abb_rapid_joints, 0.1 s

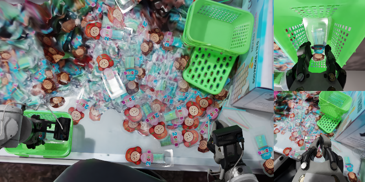R joints -109 -58 84 -117 -68 -15 18, 376 -165 193, 75 52 -41, 57 -82 0, 0. L joints 117 -37 -78 -116 78 -38 -50, 166 327 57, 5 -9 -99, -95 -30 -2, 42. Camera 194 6 1129, 20 8 -98, 37 -93 0
T_ROB_R: MoveAbsJ [-109.3,-58.1,83.8,-116.8,-68.0,-15.3,18.1], vmax, fine, tool0;
T_ROB_R: g_MoveTo 0.0;
T_ROB_L: MoveAbsJ [117.1,-37.1,-77.9,-116.0,78.2,-37.5,-49.6], vmax, fine, tool0;
T_ROB_L: g_MoveTo 42.0;

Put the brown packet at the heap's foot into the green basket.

T_ROB_L: MoveAbsJ [116.4,-36.9,-76.6,-114.8,78.9,-36.9,-47.8], vmax, fine, tool0;
T_ROB_L: g_MoveTo 55.0;
